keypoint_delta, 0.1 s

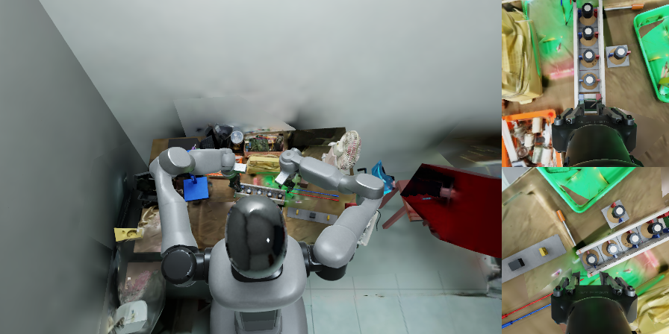R 142 1429 666, -2 100 -1, -80 -1 60, 39. L -96 1449 694, 17 99 -1, -21 3 -98, 25. Camera 1502, -2 87 49, 100 2 0

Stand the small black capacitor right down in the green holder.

R490501501510499500500501502 L500500504504499521494501472
